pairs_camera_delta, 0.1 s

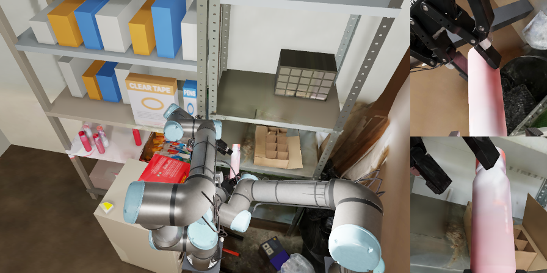R 125 173 1275, 44 -32 84, 88 1 -47, 38. L 98 71 1280, 79 57 24, -33 6 94, 60. Camera 1297, 0 -68 -74

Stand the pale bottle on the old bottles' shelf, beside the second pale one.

R: position x=+0 y=+0 z=+0 grip=-19 | L: position x=+2 y=+1 z=-2 rotation rx=-0.4 ry=+0.3 rz=-0.1 grip=+1
